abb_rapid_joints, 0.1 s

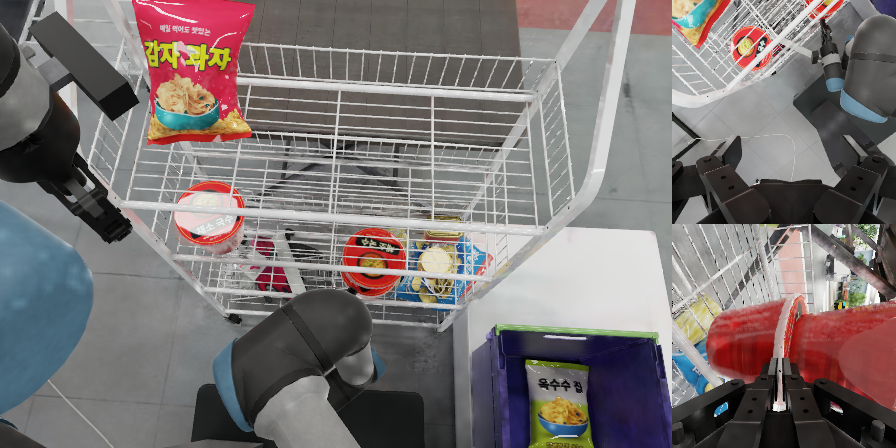R joints -139 22 78 -233 -153 -45, 411 -6 -387, 81 -47 -34, 29 -18 94, 4. L joints -203 -116 116 -88 -89 18, 328 260 312, -2 3 -100, -66 -75 -1, 85. Camera 149 7 756, 36 3 -93, 7 -100 0
T_ROB_R: MoveAbsJ [-139.1,22.3,78.4,-232.6,-152.9,-45.0], vmax, fine, tool0;
T_ROB_R: g_MoveTo 4.1;
T_ROB_L: MoveAbsJ [-203.4,-116.2,115.7,-88.1,-88.9,17.7], vmax, fine, tool0;
T_ROB_L: g_MoveTo 84.9;

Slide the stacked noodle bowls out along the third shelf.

T_ROB_R: MoveAbsJ [-136.4,20.8,81.1,-229.4,-154.8,-40.1], vmax, fine, tool0;
T_ROB_R: g_MoveTo 22.1;
